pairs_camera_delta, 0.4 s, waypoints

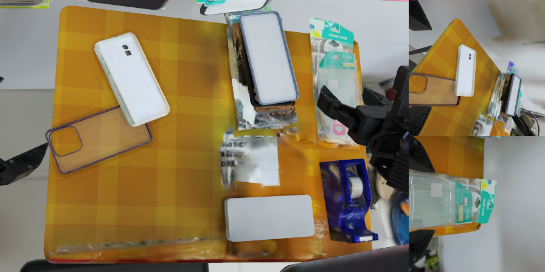R 265 -85 1023, -22 -49 84, 96 3 27, 83. L -246 -32 744, 45 -30 84, 56 83 -1, 103. Camera 903, 27 -20 -94

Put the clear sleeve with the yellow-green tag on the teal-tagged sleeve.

R: position x=-1 y=-1 z=+0 rotation rx=-0.3 ry=+0.0 rz=-0.4 grip=+20 | L: position x=-12 y=+0 z=-1 rotation rx=-0.1 ry=-0.4 rz=-1.5
